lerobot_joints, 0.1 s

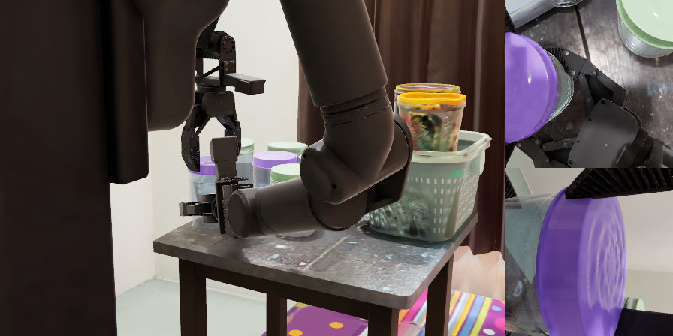R joints -14 -16 65 -80 -19 -5 -10, 394 170 32, 62 74 -26, 77 -64 0, 81. L joints -84 44 -103 -124 9 67 -60, 381 153 113, 0 0 -100, -98 21 0, 89. Camera -621 -570 405, 82 52 -23, 53 -85 0
{"right_j1.pos": -14.5, "right_j2.pos": -15.8, "right_j3.pos": 65.0, "right_j4.pos": -79.8, "right_j5.pos": -19.5, "right_j6.pos": -5.1, "right_j7.pos": -9.5, "right_grip.pos": 75, "left_j1.pos": -83.5, "left_j2.pos": 44.2, "left_j3.pos": -103.1, "left_j4.pos": -123.8, "left_j5.pos": 9.0, "left_j6.pos": 66.8, "left_j7.pos": -59.6, "left_grip.pos": 82}

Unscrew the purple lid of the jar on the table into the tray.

{"right_j1.pos": -16.1, "right_j2.pos": -16.2, "right_j3.pos": 67.2, "right_j4.pos": -79.1, "right_j5.pos": -21.3, "right_j6.pos": -6.2, "right_j7.pos": -10.8, "right_grip.pos": 57, "left_j1.pos": -85.3, "left_j2.pos": 44.5, "left_j3.pos": -102.9, "left_j4.pos": -125.1, "left_j5.pos": 9.3, "left_j6.pos": 67.6, "left_j7.pos": -61.1, "left_grip.pos": 65}
